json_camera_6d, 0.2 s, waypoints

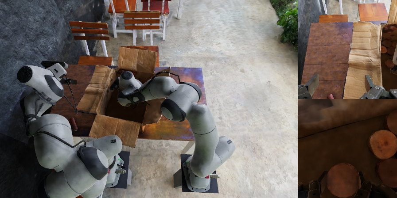R -206 -2 1367, -20 40 90, 47 -76 44, 60. L -480 -99 1031, 3 -1 100, 100 6 -3, 87. Camera 1242, 0 -49 -87
{"right": {"position": [-0.206, -0.002, 1.367], "rotation": [-0.859, -0.511, 0.031, 0.470, -0.763, 0.445], "gripper": 0.060}, "left": {"position": [-0.480, -0.099, 1.031], "rotation": [0.060, -0.998, -0.008, 0.998, 0.060, -0.033], "gripper": 0.087}}

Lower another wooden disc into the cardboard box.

{"right": {"position": [-0.216, 0.001, 1.389], "rotation": [-0.848, -0.528, 0.042, 0.493, -0.758, 0.428], "gripper": 0.040}, "left": {"position": [-0.480, -0.099, 1.031], "rotation": [0.060, -0.998, -0.007, 0.998, 0.060, -0.033], "gripper": 0.087}}
